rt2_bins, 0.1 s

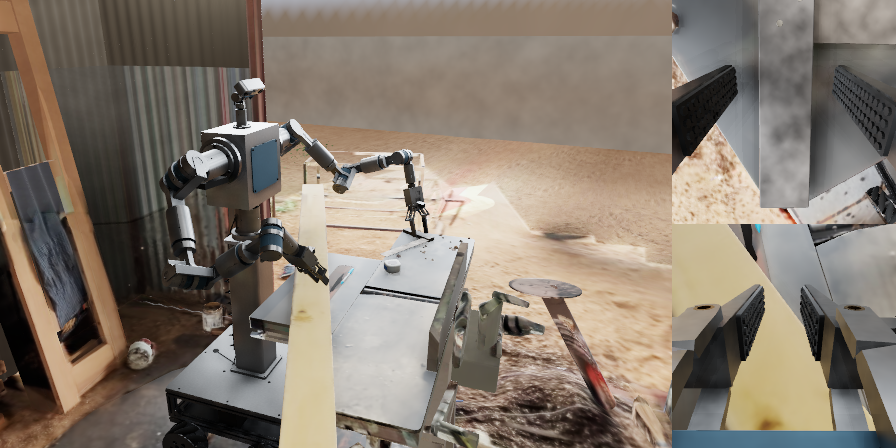R 436 -298 114, 13 67 -73, 98 -20 0, 27. L 612 475 16, 26 -16 -95, -51 -86 1, 68. Camera 992 -1672 847, -32 88 -34, 94 34 0

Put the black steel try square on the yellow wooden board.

0 128 128 128 128 128 128 178 128 128 128 128 128 128 79
